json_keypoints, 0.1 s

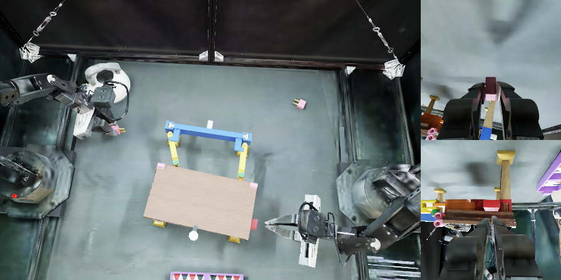R -102 -161 138, 14 86 -50, -99 15 0, 0. L 152 263 60, -18 -57 -80, 98 -2 -20, 13. Camera -184 -12 924, 35 0 -94, 4 -100 1
{"right": {"points": [-117.8, -263.6, 197.3, -91.7, -162.2, 137.8, -111.4, -159.2, 137.7]}, "left": {"points": [172.8, 331.5, 156.5, 168.1, 263.1, 56.6, 135.4, 263.6, 63.4]}}

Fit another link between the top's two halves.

{"right": {"points": [-117.8, -263.6, 197.5, -91.6, -162.3, 137.9, -111.4, -159.2, 137.8]}, "left": {"points": [165.2, 319.2, 168.2, 143.5, 243.6, 77.0, 124.5, 244.2, 83.1]}}
